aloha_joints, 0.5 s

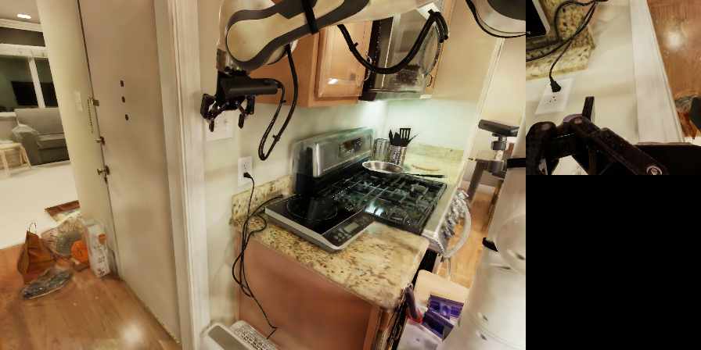R joints -7 2 10 -104 -14 127 29, 661 -5 411, 34 -18 -92, 37 93 -5, 87. Camera 134 526 533, 56 -76 -33, -80 -60 3
[-0.126, 0.041, 0.176, -1.820, -0.251, 2.208, 0.513, 0.99]

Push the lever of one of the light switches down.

[-0.254, 0.203, 0.175, -1.574, -0.340, 2.296, 0.557, 0.99]
